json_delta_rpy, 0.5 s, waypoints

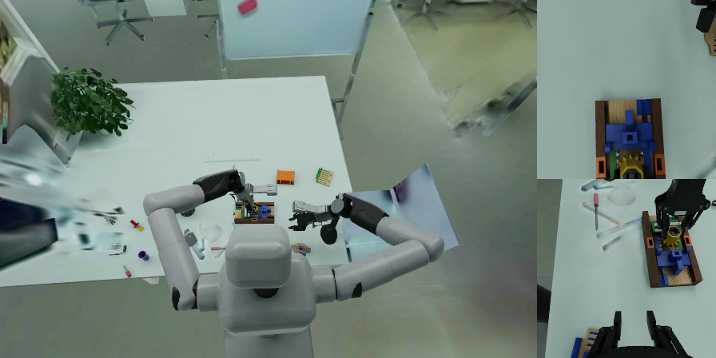R 331 -133 119, 9 69 -71, 99 -13 0, 31. L 440 35 66, -1 -25 -97, -100 7 0, 28. Camera -170 4 1345, 51 -3 -86, -6 -100 0

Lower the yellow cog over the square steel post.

{"right": {"position": {"x": 0.2, "y": -0.1, "z": 0.1}, "rotation": {"roll": 0.1, "pitch": 0.0, "yaw": -0.1}, "grip": 0.46}, "left": {"position": {"x": -0.6, "y": -0.8, "z": -16.1}, "rotation": {"roll": 0.0, "pitch": 0.0, "yaw": -0.1}, "grip": 0.00}}
